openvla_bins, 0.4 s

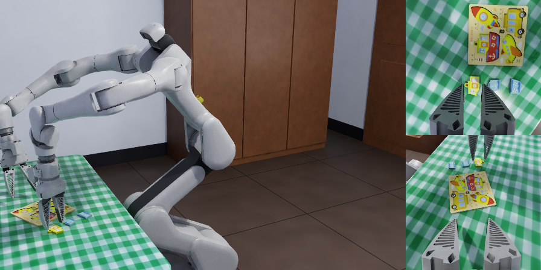R -731 233 1901, 29 96 -1, -71 21 -68, 88. L -539 315 1679, 0 95 31, 55 -26 79, 53. Base. Camera 839, 0 -95 -30

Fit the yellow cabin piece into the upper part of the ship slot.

128 128 128 128 128 128 190 129 140 130 128 131 126 116 128 128 128
